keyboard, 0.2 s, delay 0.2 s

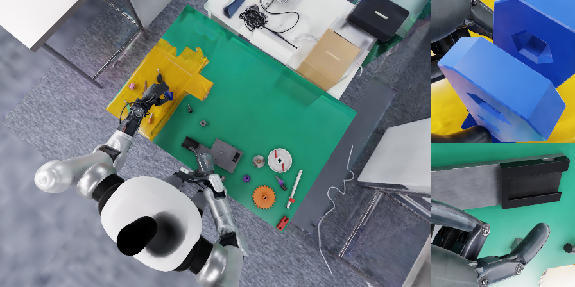R -123 1022 55, -65 71 28, 21 -19 96, 104, tips 105 101 75, 61 171 146, 33 96 74, 11 104 76, -12 113 68. L -252 1037 402, 70 70 13, 9 9 -99, 25, tips 46 -127 87, 4 -132 147, -10 -96 73, -31 -98 75, -50 -97 68. Camera 1117, 1 99 13, 100 -1 0

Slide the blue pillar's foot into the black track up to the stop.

L> d6 r3 s5 i1 e2 x14
